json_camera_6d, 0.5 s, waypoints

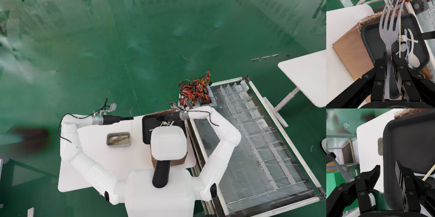R -41 81 1332, -76 14 64, 64 38 67, 26. L -234 74 1299, 73 -1 68, 68 -7 -73, 8. Camera 1581, -2 -52 -85
{"right": {"position": [-0.041, 0.081, 1.332], "rotation": [0.144, -0.916, 0.375, 0.635, 0.376, 0.675], "gripper": 0.026}, "left": {"position": [-0.234, 0.074, 1.299], "rotation": [-0.051, -0.998, 0.044, 0.677, -0.067, -0.733], "gripper": 0.008}}

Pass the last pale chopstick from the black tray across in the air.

{"right": {"position": [-0.006, 0.074, 1.371], "rotation": [0.351, -0.845, 0.402, 0.818, 0.486, 0.308], "gripper": 0.026}, "left": {"position": [-0.357, 0.119, 1.337], "rotation": [0.421, -0.904, -0.068, 0.786, 0.402, -0.470], "gripper": 0.000}}
